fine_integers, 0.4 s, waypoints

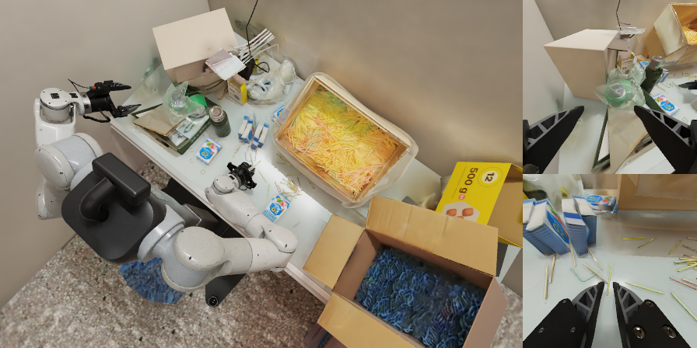R 337 -91 18, 67 -3 -74, -5 -100 0, 17. L 252 406 232, 75 -31 -58, -37 -93 0, 82. Camera 153 -295 1231, 16 12 -98, 60 -80 0
33678,-9098,1774,29141,-707,11327,1707,25169,40638,23166,25996,-5026,13316,8240

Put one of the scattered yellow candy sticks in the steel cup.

33540,-9085,802,29175,-705,11287,1756,25169,40638,23166,25997,-5026,13316,8240
